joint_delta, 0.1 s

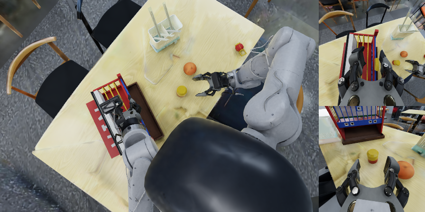R joints -45 -17 -34 -79 -37 1 -75, 228 -320 69, 68 72 -16, 73 -68 0, 73. L joints 69 -84 -43 -122 83 29 -66, 401 -60 278, 72 -43 -55, -42 -89 14, 40. Camera 196 -3 1179, 10 -13 -99, -80 -60 0

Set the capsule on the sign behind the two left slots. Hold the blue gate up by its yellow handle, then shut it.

R500500500500500500500501 L492496524502531506477501
